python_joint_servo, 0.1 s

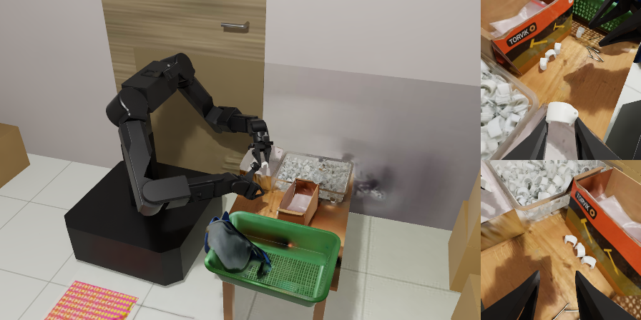R joints -46 39 68 -90 -53 8 28, 492 -85 112, 48 64 -59, 82 -57 5, 39. L joints 25 -23 -25 95 43 -26 -64, 460 80 130, 39 -62 -68, -82 -57 5, 28. Camera 911 -1466 1249, -28 78 -56, 94 34 0
right.servo_j([-0.801, 0.678, 1.191, -1.574, -0.919, 0.137, 0.490])
right.gripper.move(0.039)
left.servo_j([0.429, -0.395, -0.439, 1.654, 0.753, -0.461, -1.118])
left.gripper.move(0.028)

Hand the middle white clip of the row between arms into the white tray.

right.servo_j([-0.730, 0.687, 1.171, -1.661, -0.885, -0.061, 0.523])
left.servo_j([0.343, -0.420, -0.377, 1.768, 0.695, -0.316, -1.167])
left.gripper.move(0.023)
